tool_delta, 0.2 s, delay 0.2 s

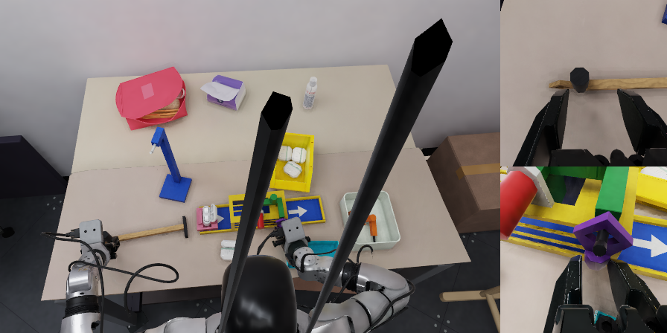R 93 953 344, -30 58 76, 94 2 35, 21. L -378 924 298, -13 72 68, 98 1 17, 45. Camera 1004, 0 87 49, 100 -1 0

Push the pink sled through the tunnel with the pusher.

R500500500500500500486 L497489503500503499499
